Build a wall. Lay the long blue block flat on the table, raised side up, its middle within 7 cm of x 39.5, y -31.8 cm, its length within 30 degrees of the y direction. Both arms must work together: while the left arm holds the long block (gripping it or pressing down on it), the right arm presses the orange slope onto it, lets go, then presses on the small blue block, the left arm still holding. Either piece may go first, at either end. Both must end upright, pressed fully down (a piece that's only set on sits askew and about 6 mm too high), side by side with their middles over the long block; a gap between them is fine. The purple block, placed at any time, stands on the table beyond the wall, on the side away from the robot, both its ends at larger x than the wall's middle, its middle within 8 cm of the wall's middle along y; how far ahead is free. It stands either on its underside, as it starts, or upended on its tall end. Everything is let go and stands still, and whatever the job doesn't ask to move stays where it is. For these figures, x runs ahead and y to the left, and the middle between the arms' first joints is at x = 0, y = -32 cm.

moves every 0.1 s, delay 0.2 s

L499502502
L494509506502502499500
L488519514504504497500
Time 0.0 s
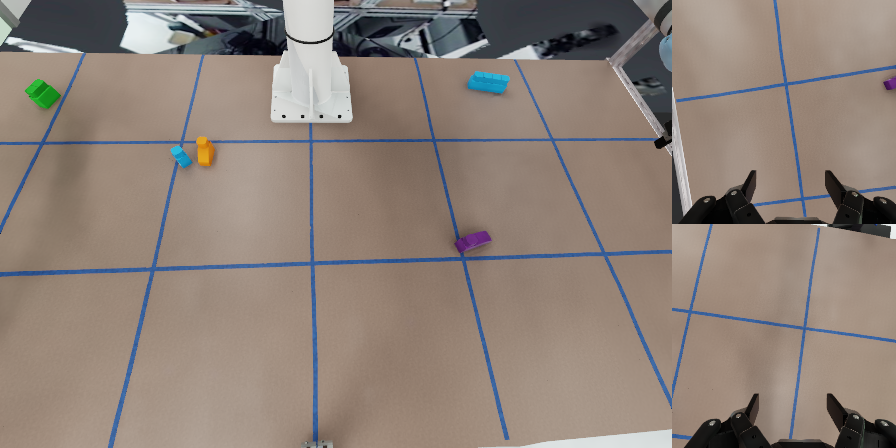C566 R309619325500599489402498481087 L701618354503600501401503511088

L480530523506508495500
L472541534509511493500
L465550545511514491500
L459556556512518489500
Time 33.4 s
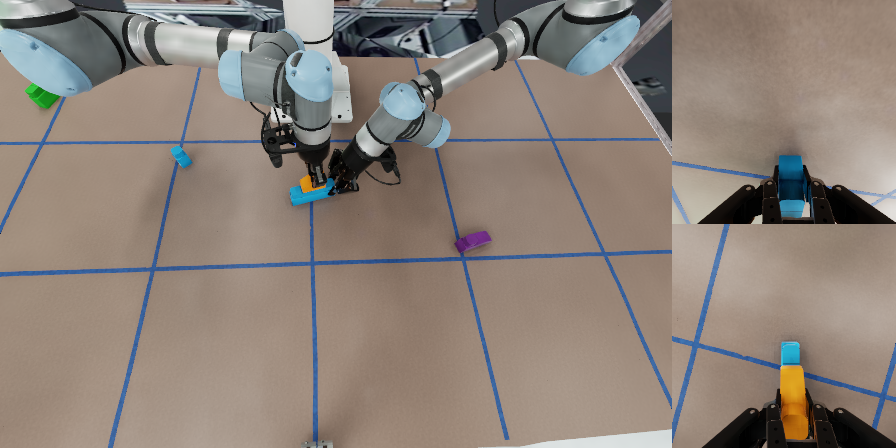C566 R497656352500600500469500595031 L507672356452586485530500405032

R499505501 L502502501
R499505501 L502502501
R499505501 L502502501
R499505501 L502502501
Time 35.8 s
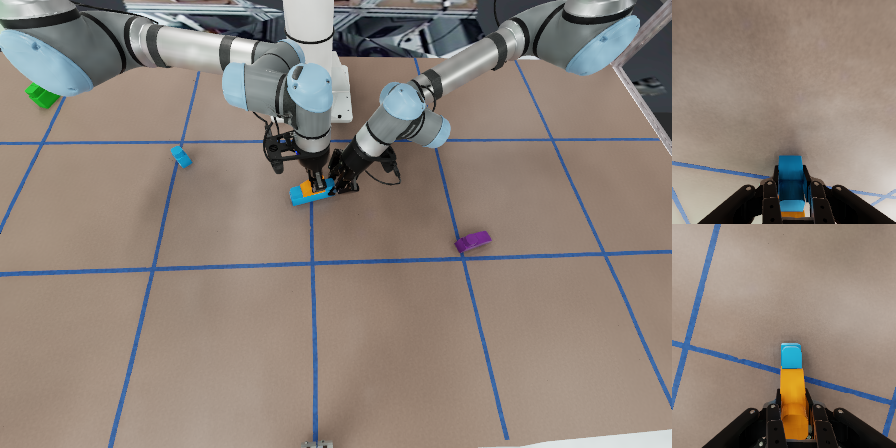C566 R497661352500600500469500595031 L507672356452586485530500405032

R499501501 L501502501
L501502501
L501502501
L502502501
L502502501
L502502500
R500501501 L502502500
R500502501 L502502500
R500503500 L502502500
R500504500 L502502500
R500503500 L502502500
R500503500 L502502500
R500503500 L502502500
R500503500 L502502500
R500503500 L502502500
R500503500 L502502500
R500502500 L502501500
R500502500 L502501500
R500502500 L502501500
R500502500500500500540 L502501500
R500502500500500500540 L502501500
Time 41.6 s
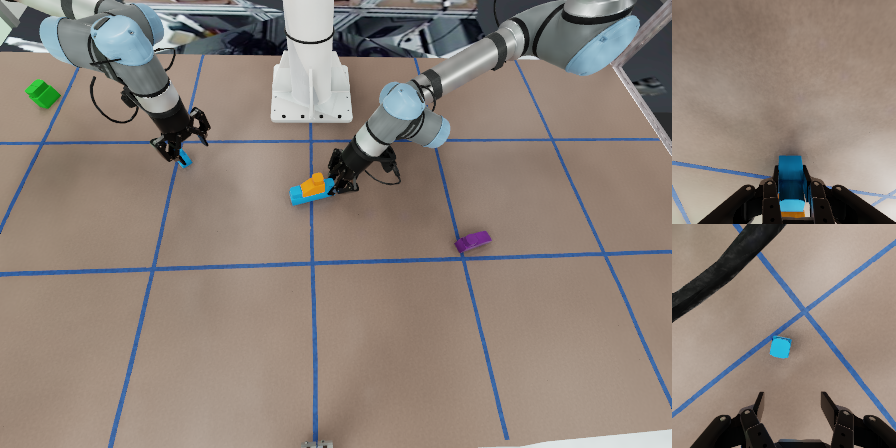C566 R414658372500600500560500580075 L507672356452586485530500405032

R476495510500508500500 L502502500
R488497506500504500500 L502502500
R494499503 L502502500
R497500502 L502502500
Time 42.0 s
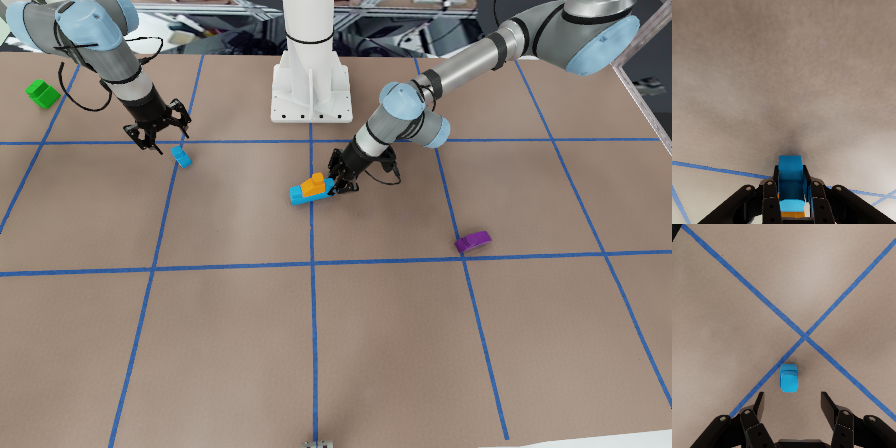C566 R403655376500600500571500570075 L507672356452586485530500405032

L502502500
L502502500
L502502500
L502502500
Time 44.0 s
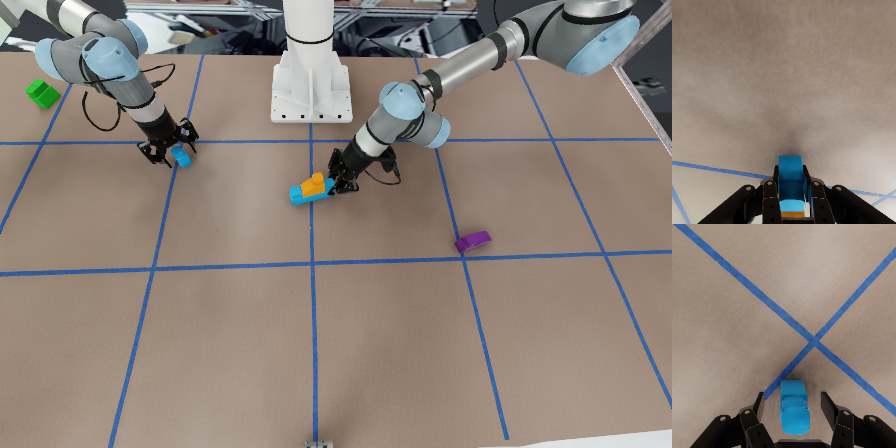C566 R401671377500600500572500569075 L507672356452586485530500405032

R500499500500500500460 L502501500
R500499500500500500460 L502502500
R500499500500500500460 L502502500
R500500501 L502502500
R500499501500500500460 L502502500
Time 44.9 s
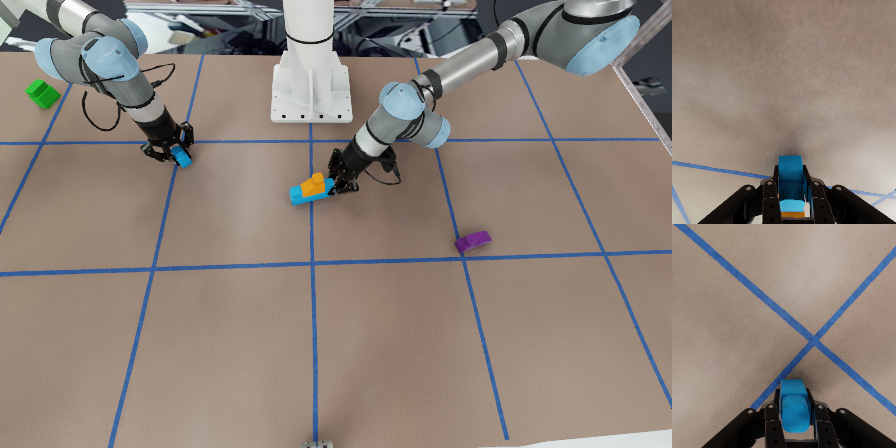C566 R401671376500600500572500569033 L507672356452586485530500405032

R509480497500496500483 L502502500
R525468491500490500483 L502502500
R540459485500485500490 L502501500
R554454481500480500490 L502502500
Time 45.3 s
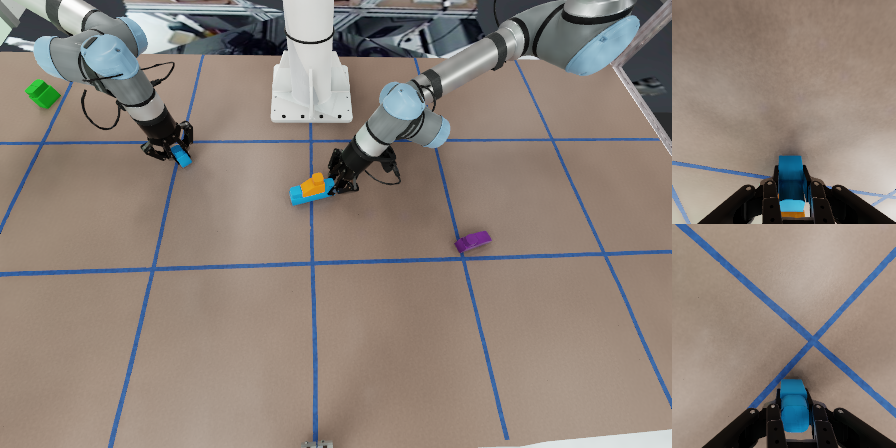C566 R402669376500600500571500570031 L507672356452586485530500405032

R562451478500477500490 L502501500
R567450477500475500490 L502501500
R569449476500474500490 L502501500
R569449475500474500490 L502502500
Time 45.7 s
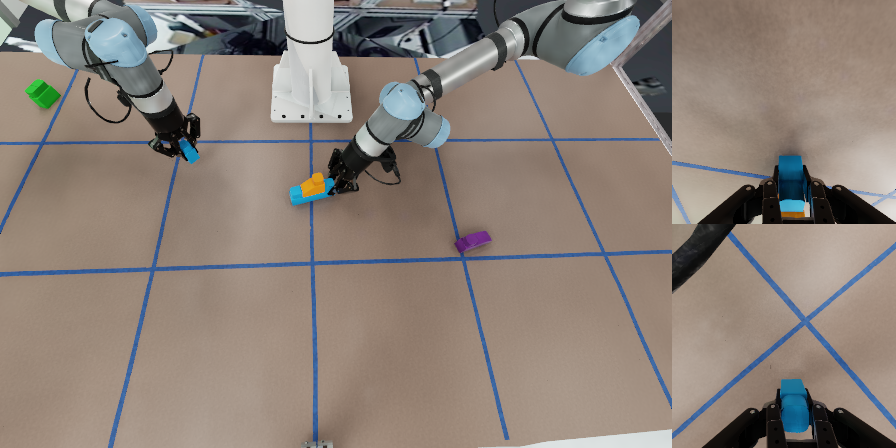C566 R413659373500600500560500580031 L507672356452586485530500405032

R569449475500474500490 L502502500
R562454478500477499490 L502502500
R554459481500480499490 L502501500
R538471486500486499490 L502502500
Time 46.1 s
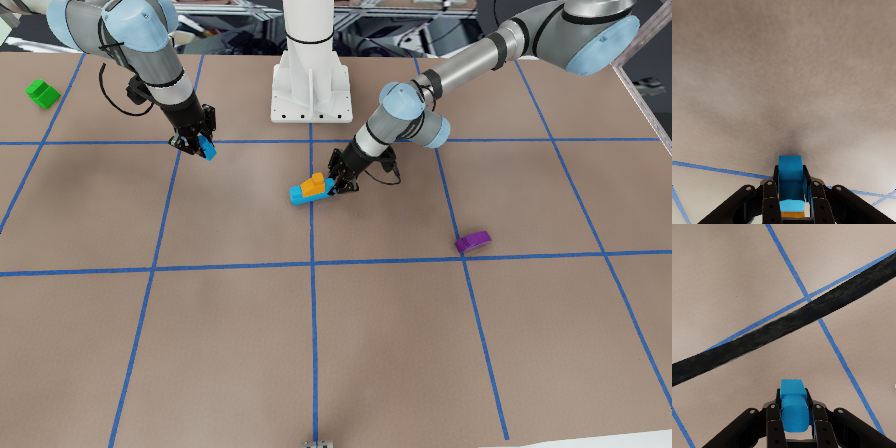C566 R430648367499600500541500591031 L507672356452586485530500405032

R524481491500491500490 L502502500
R513490494500495500490 L502502500
R507495496 L502502500
R503498498 L502502500
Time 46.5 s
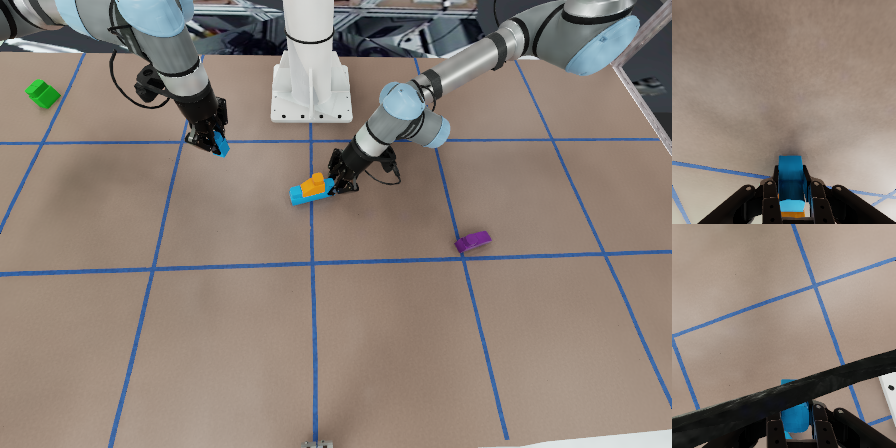C566 R440640364500600500529500596031 L507672356452586485530500405032

R502499498 L502501500
L502501500
L502501500
L502502500
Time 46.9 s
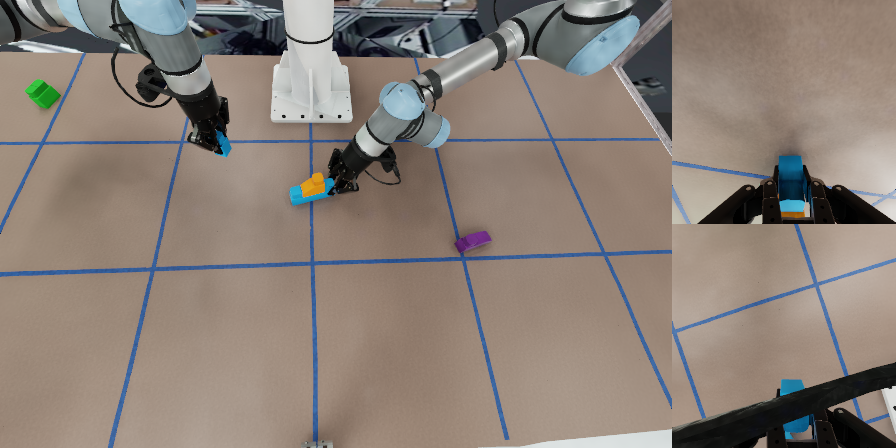C566 R441639363500600500527500596031 L507672356452586485530500405032

L502502500
L502502500
L502501500
R505504498500498500490 L502501500
R521512491500492500490 L502501500
R543522482500483500490 L502502500
R569532473500473500490 L502502500
R590538468500465500490 L502502500
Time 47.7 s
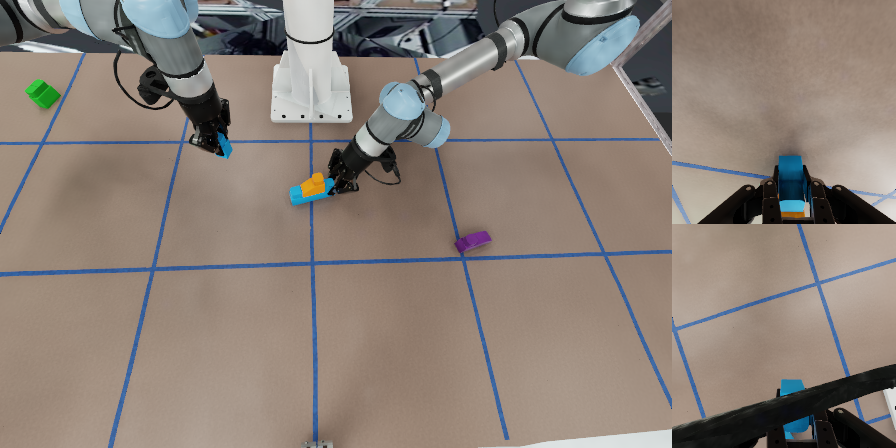C566 R443640362500600500525500597031 L507672356452586485530500405032

R605539465500460500490 L502501500
R609534467500460500490 L502501500
R601527471500463500490 L502502500
R581519479500471500490 L502502500
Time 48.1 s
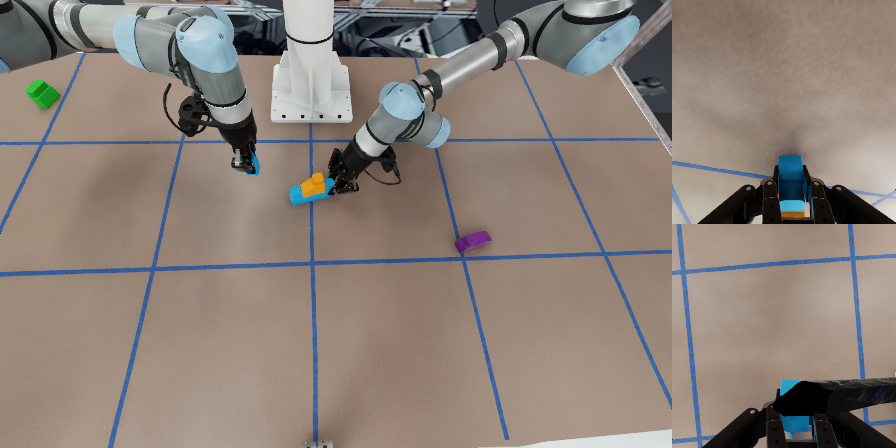C566 R462648354500600500500500600031 L507672356452586485530500405032

R555511487500480500490 L502502500
R533506493500488500490 L502501500
R518503497500493500490 L502501500
R509501499500497499490 L502501500
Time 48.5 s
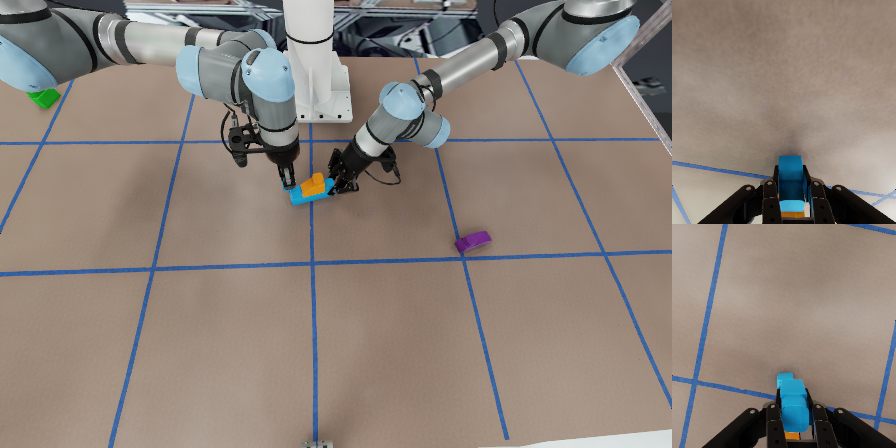C566 R482654348500600500474500597031 L507672356452586485530500405032

R505501501 L502502500
R503500501 L502501500
L502502500
L502501500
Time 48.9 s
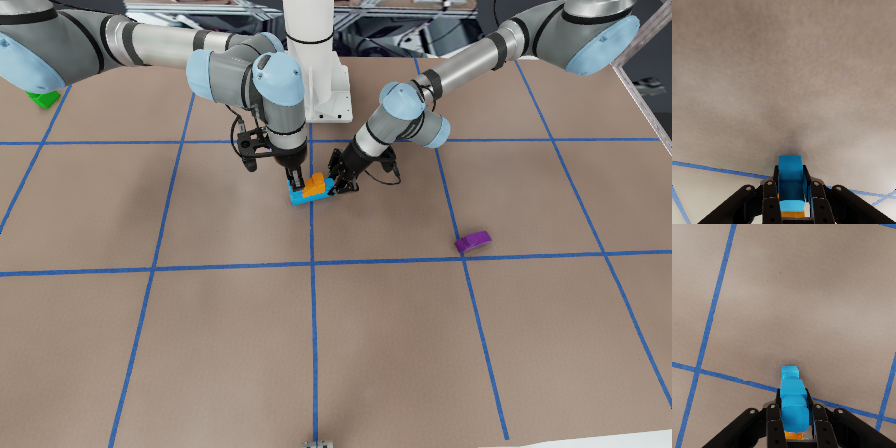C566 R485654348500600500470500595031 L507672356452586485530500405032

L502501500
L502502500
L502501500
L502501500
L502501500
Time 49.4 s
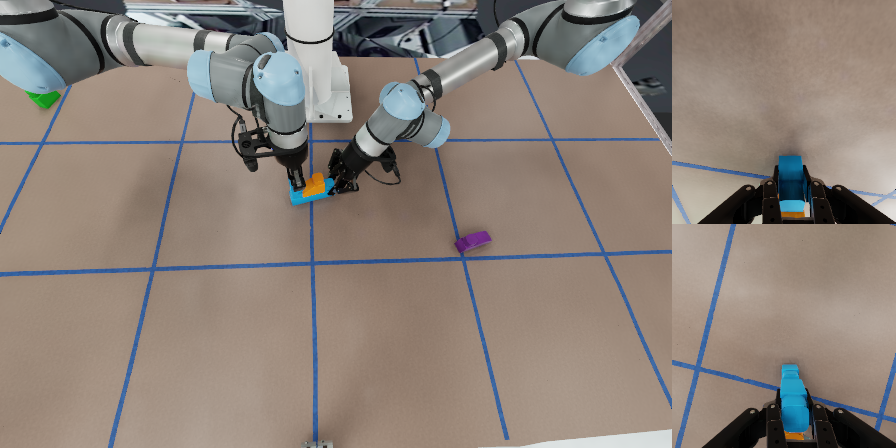C566 R486654348500600500470500595031 L507672356452586485530500405032

L502501500
L502502500
L502501500
L502502500
L502501500
R498503499500499501490 L502502500
R497506499500498500490 L502501500
R496508499 L502502500
R496510499 L502501500
R498510500 L502501500
R499509500 L502501500
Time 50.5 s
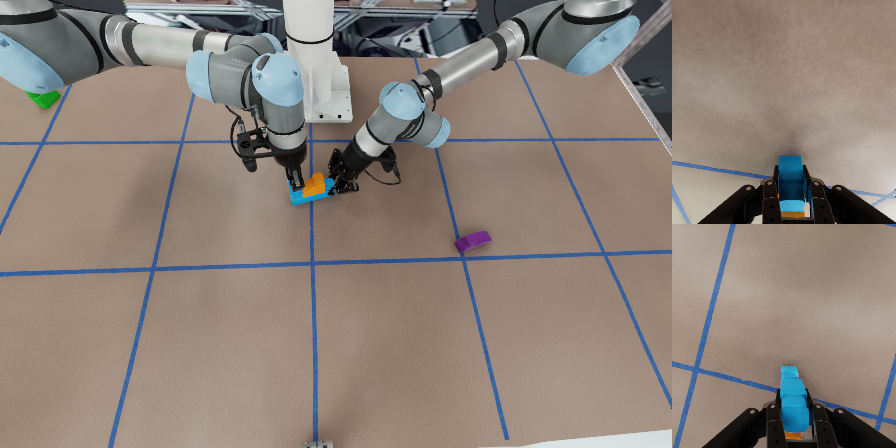C566 R485655348500600500469500595031 L507672356452586485530500405032

R500508500 L502501500
R500507500 L502501500
R500506500 L502501500
R500505500 L502501500
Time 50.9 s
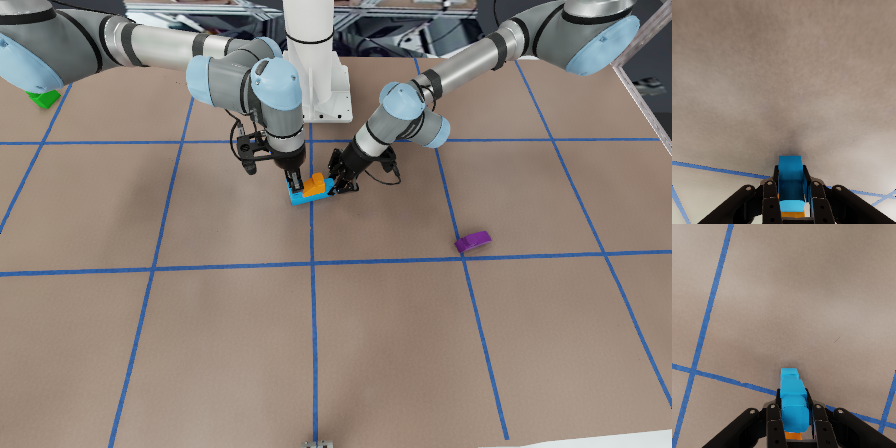C566 R485657348500600500469500595031 L507672356452586485530500405032

R500505500 L502502500
R500505500 L502501500
R500505500 L502501500
R500505501 L502501500
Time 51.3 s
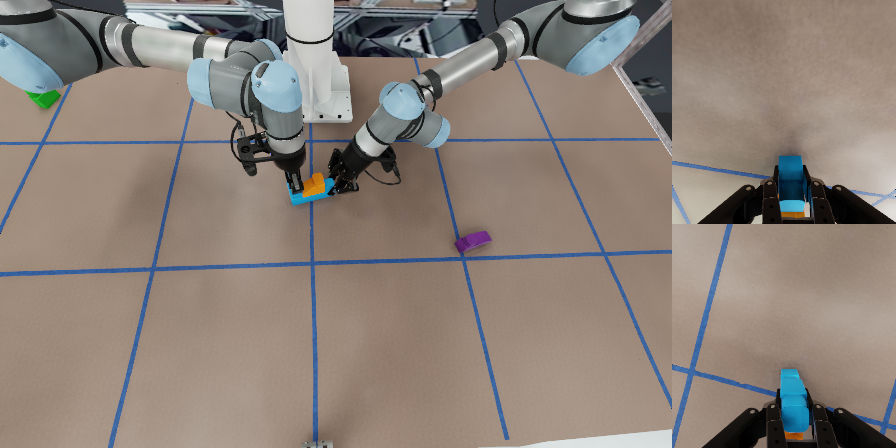C566 R485658348500600500469500595031 L507672356452586485530500405032

R500505501 L502502500
R500505501 L502501500
R500505500 L502501500
R501505500 L502501500
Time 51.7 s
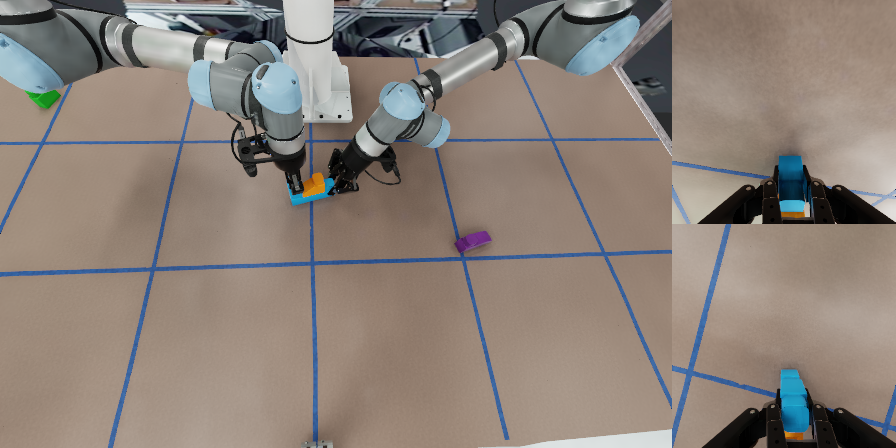C566 R485659348500600500469500595031 L507672356452586485530500405032

R501505500 L502501500
R501506501 L502502500
R502505501 L502501500
R502505501 L502501500
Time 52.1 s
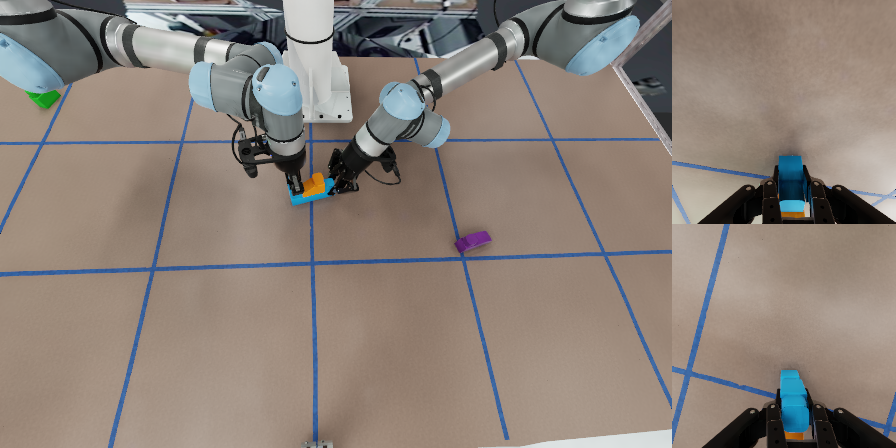C566 R485659348501600500469500595031 L507672356452586485530500405032

R502505501 L502501500
R501505501 L502501500
R501505501 L502502500
R501504501 L502501500
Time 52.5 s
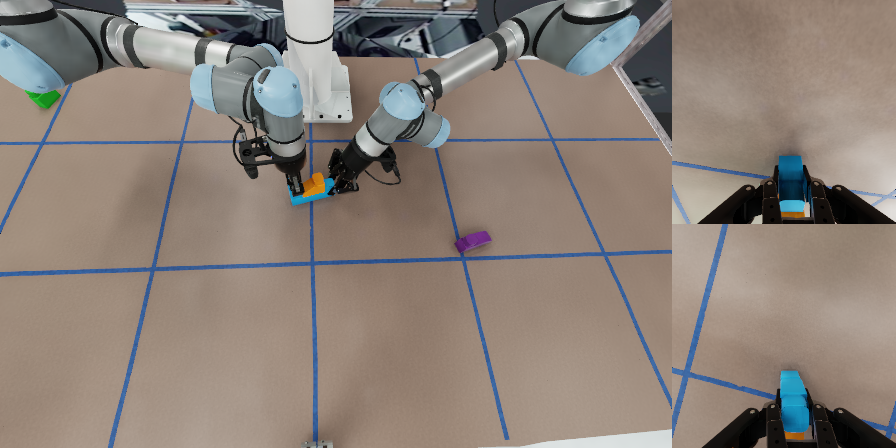C566 R485661348500600500469500595031 L507672356452586485530500405032

R501505501 L502501500
R501505500 L502501500
R501505500 L502501500
R501506500 L502502500
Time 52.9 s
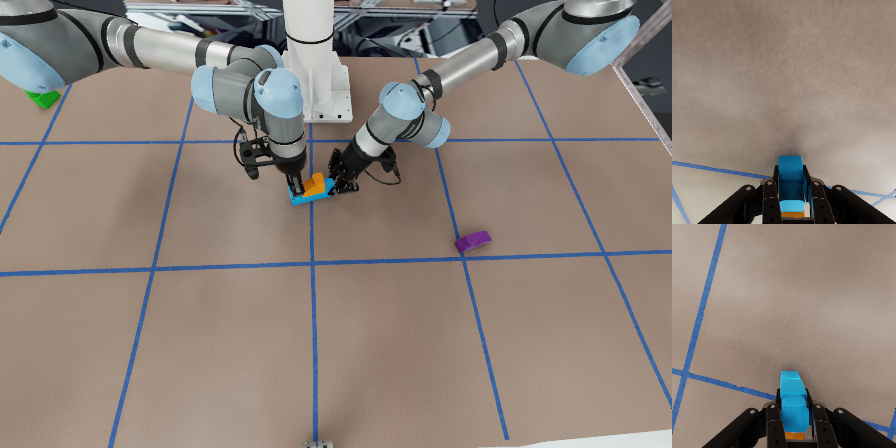C566 R485661348500600500469500595031 L507672356452586485530500405032

R501505501 L502501500
R500504501 L502501500
R500503501 L502501500
L502501500
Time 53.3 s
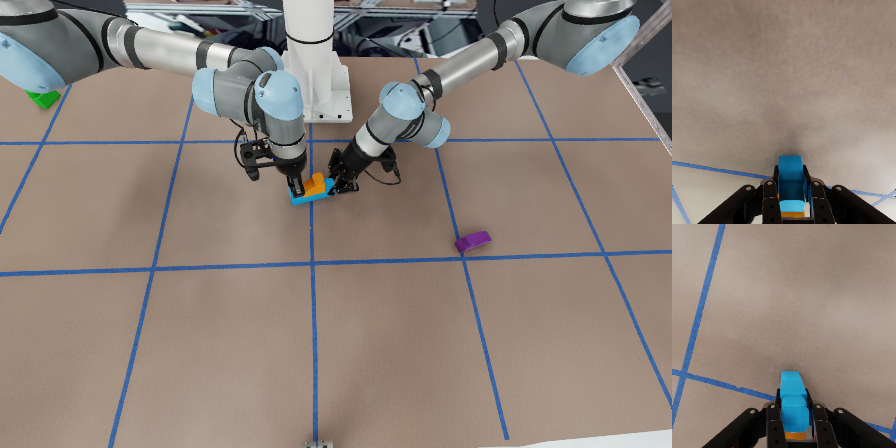C566 R485662348501600500469500595031 L507672356452586485530500405032

L502501500
L502501500
L502501500
L502501500
L502501500
L502501500
L502501500
R500502501 L502501500
R500503501 L502501500
R500504501 L502501500
R500504500 L502501500
R500504501 L502501500
R500503500 L502501500
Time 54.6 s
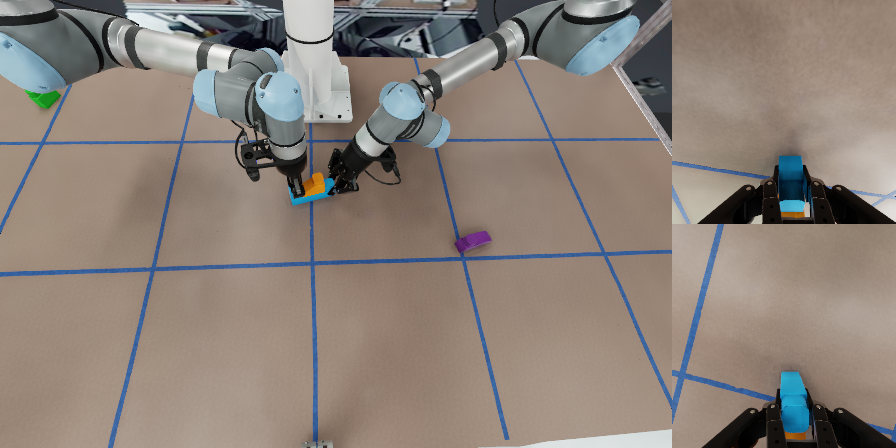C566 R485663348501600500469500595031 L507672356452587485530500405032

R500502500 L502501500
L502501500
L502501500
L502501500
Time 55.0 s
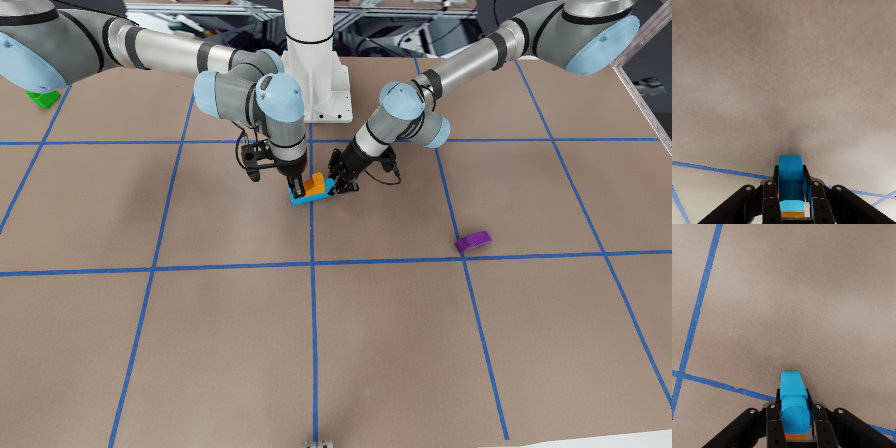C566 R485664348501600500469500595032 L507672356452587485530500405032

L502501500
L502501500
R499501500500499501540 L502501500500500500540
R499500500500499501540 L502501500500500500540
R499501500500499501540 L502501500500500500540
R499501500500500501540 L502501500500500500540
R500490499499500500535 L503492499500499499540
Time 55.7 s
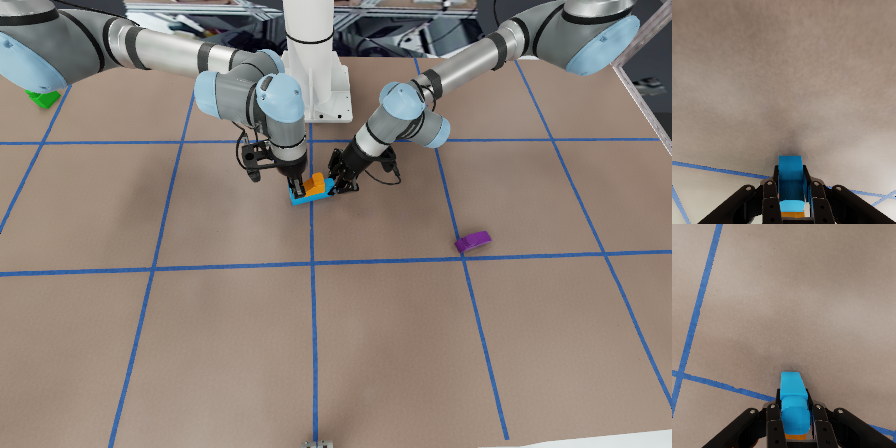C566 R485664348500600500468500595036 L507672356452586485530500405033

R500480499499500500522 L505481498500499499525
R497467499500500500507 L517469493501499497509
R493456499 L529458487502499494505
R481451497 L543454482503499492500
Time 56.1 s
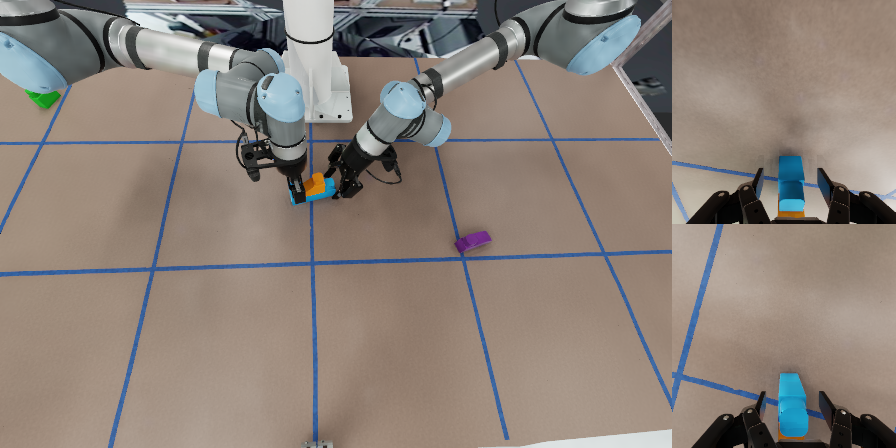C566 R485663348499600500468500595073 L508671356453587485531500405072

R470449497 L553452479503499490500
R456451497 L558452477503499489500
R447453497 L560453477503499489500
R448458497 L554458479503499490500
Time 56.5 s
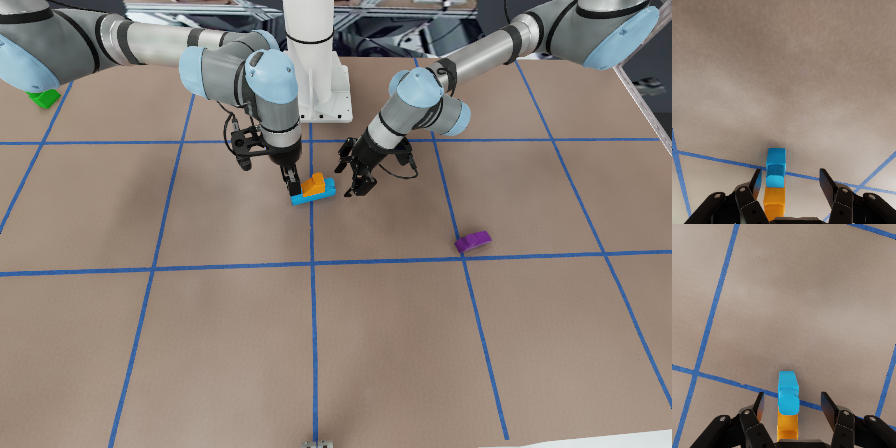C566 R481652348499600500468500595076 L517661352458590486531500405076

R452464497 L548464482503500491500
R466474498 L534474487502500494500
R478483498 L522483492501500496500
R488490499 L512490495
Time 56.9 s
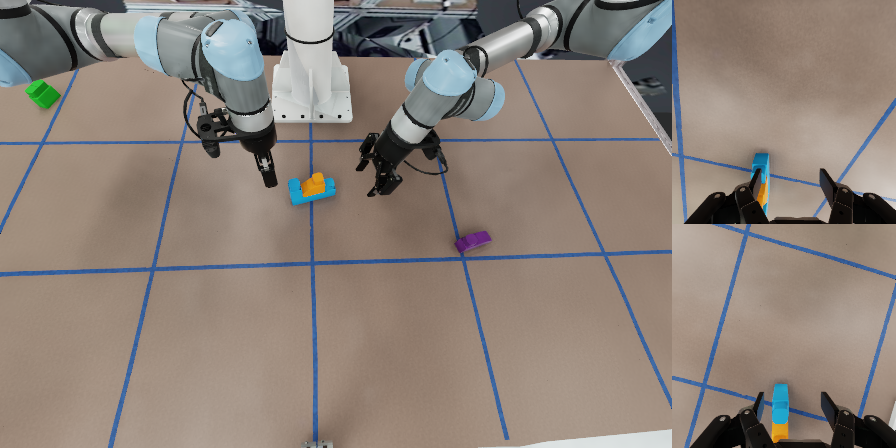C566 R469642347499600500468499595076 L530651347466593488532500405076

R494494499 L506494497
R497496499 L503496498
R498497499 L501497499
R499498499
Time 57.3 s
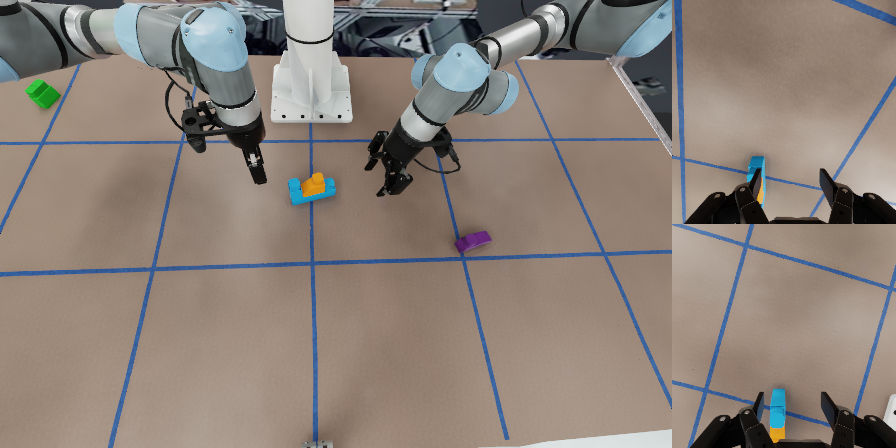C566 R465639347499600500468499595076 L534648346469594489532500405076

hold
hold
hold
hold
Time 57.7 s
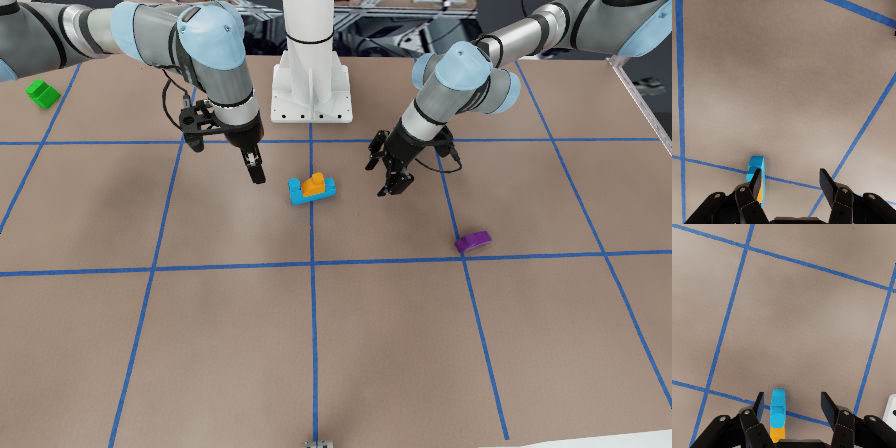C566 R465639347500600500468500595076 L534648346469594489532500405076

hold
L514505491501500498500
L552515470501500491500
L606524444503500483500
L600523448503500484500
L641523436505499479500
L611516453504499484500
L640513450507498482500
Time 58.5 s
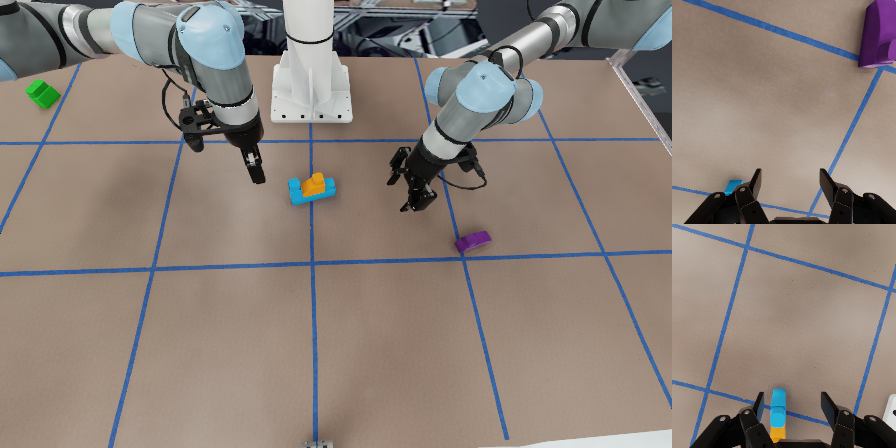C566 R465639347500600500468500595076 L552652336478597490532498405076

L607509464506498487500
L620506466508497487500
L605503474507497490500
L579501482506497493500
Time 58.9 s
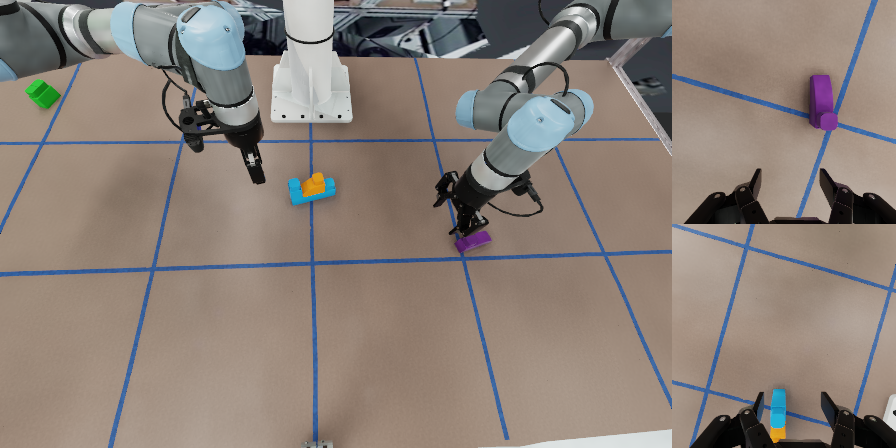C566 R465639347500600500468500595076 L582655324492600495532497405076

L553500489504498496500
L529500494502499498500
L515501497
L508501499
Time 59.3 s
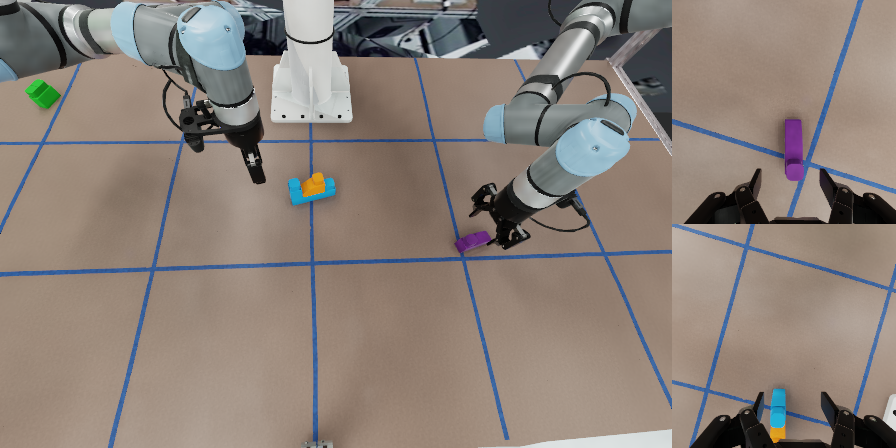C566 R465639347500600500468500595076 L602655319499600499534500406076

L504501500
L502501500
hold
hold
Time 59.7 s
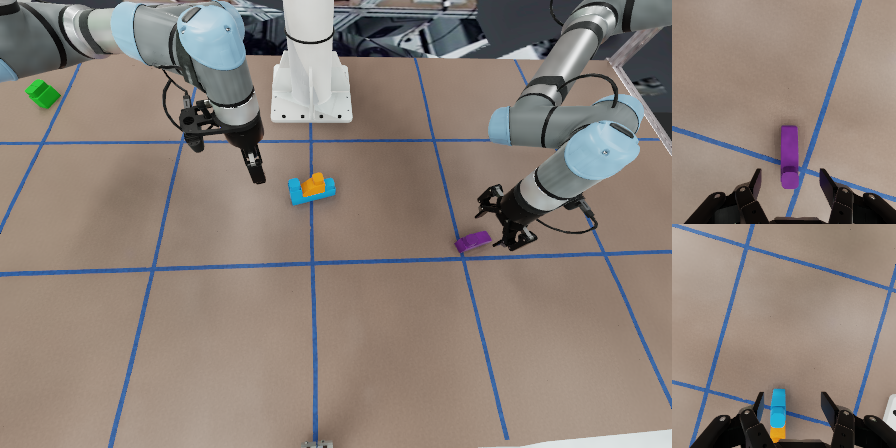C566 R465639347500600500468500595076 L605656318500600500534500406076

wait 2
L497518498
L495551497
L493568497
L493560498
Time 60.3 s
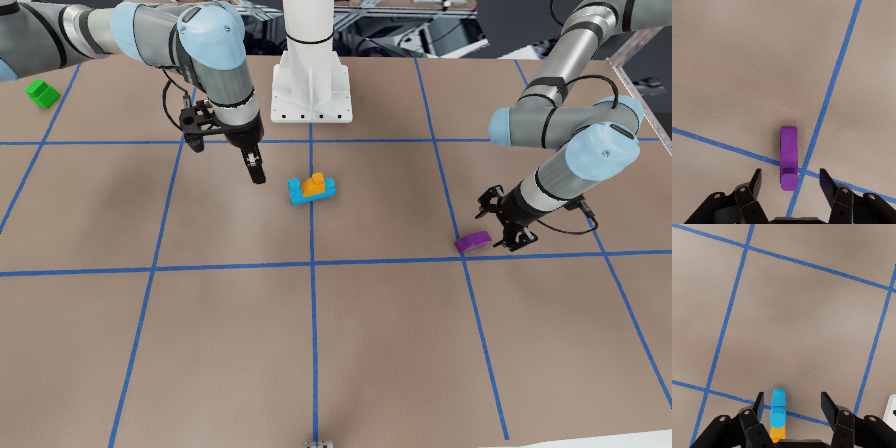C566 R465639347500600500468500595076 L605657318500600500534500406076

L495543499
L497524500
L498512501
L498505501
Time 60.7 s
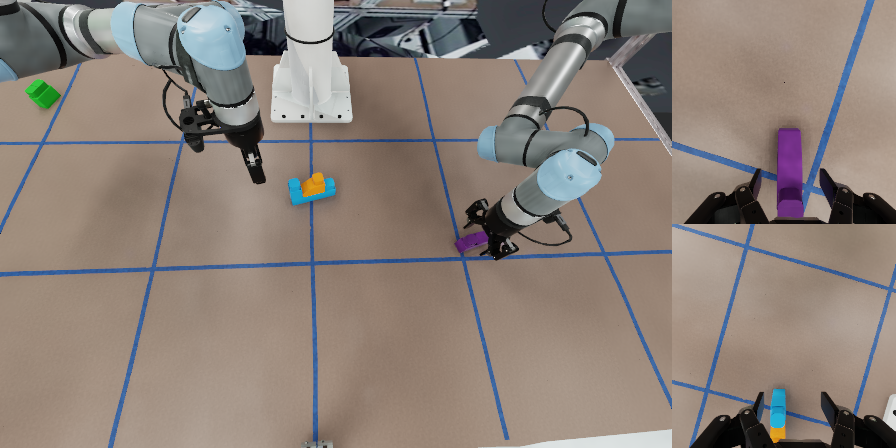C566 R465639347500600500468500595076 L604671317500600500534500406076

hold
L499497500
L500495500
L500495500
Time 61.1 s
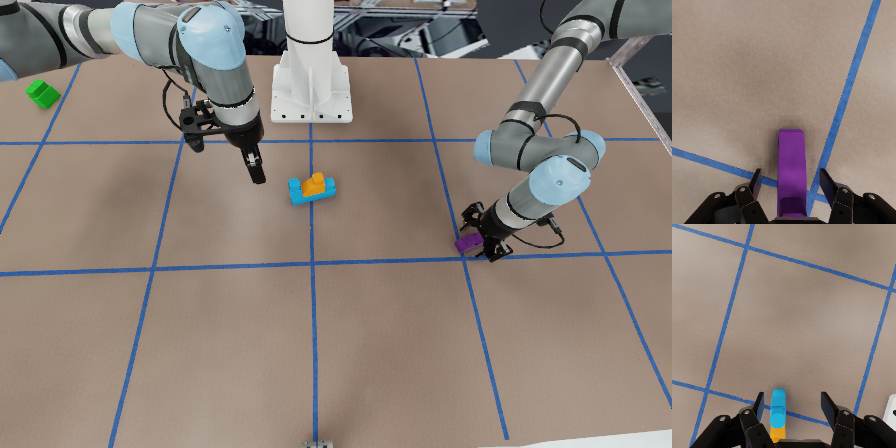C566 R465639347500600500468500595076 L603674318500600500534500406076

L500495500
L501497499
L502498499
L502499499
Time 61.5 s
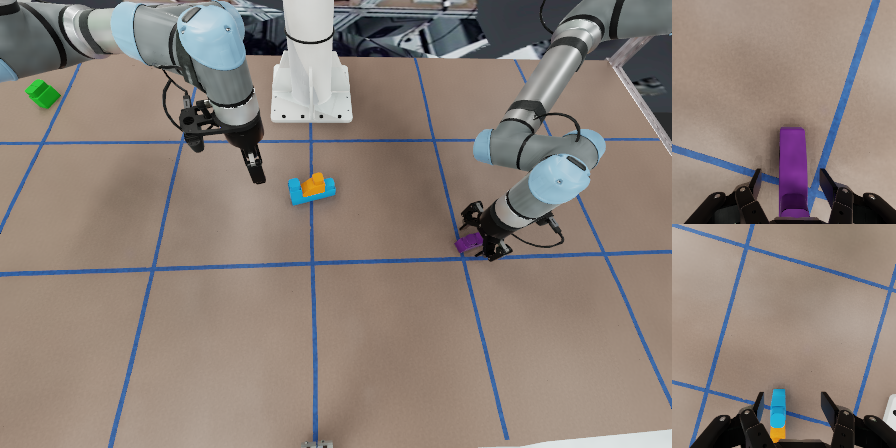C566 R465639347500600500468500595076 L603673318500600500534500406076

hold
hold
hold
hold
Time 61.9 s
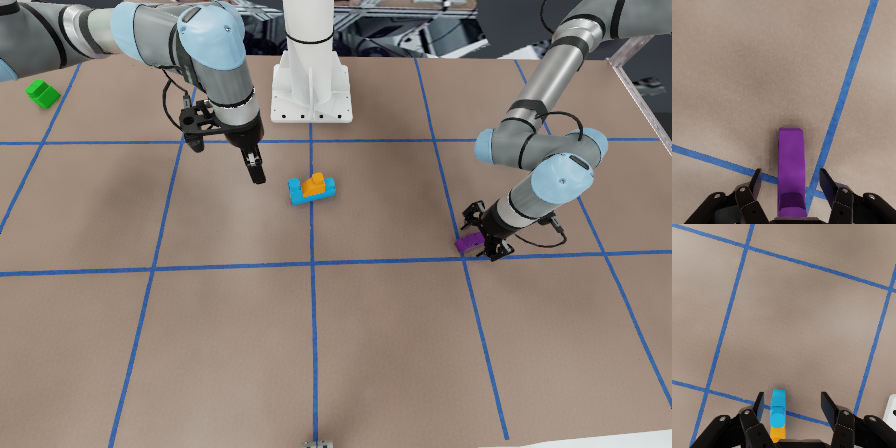C566 R465639347500600500468500595076 L603673317500600500534500406076

hold
L500501500500501500460
L500501500500501500460
L499501500500501500460
hold
L499500501500500500460
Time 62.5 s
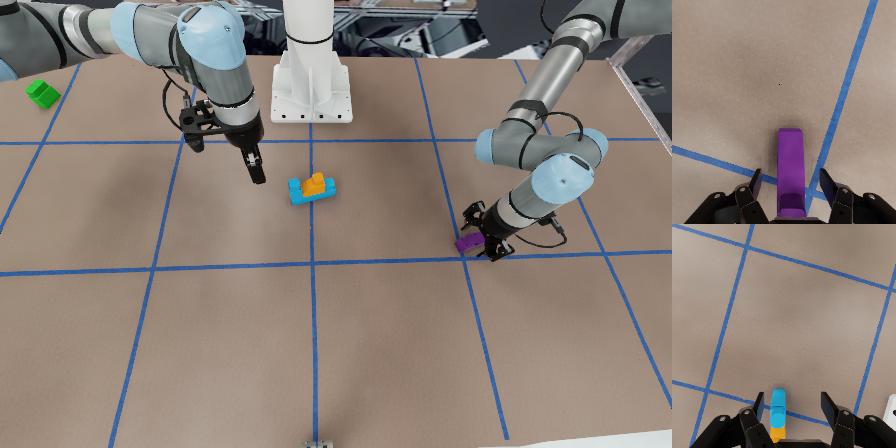C566 R465639347500600500468500595076 L604673317500600500534500406073

L499500501500500500463
L499500501500500500478
L499500501500500500479
L495490500500500500482
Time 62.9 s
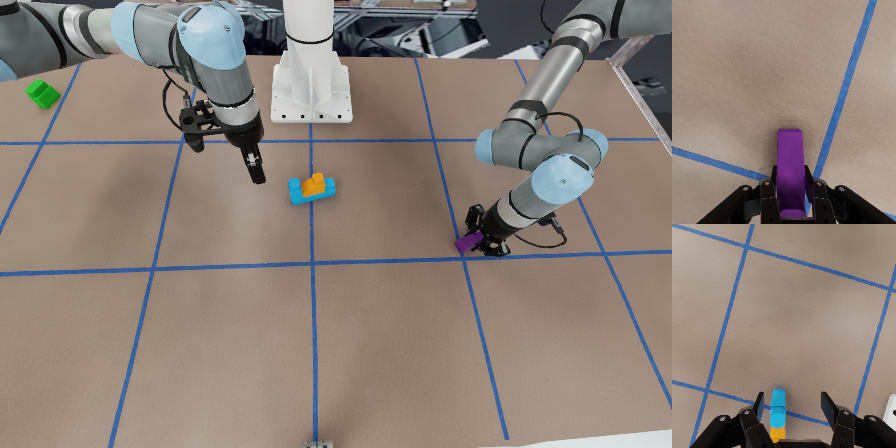C566 R465639347500600500468500595076 L604673317500600500534500406035

L491481500500500500484
L476470499500500500484
L462461498500500500484
L449455496
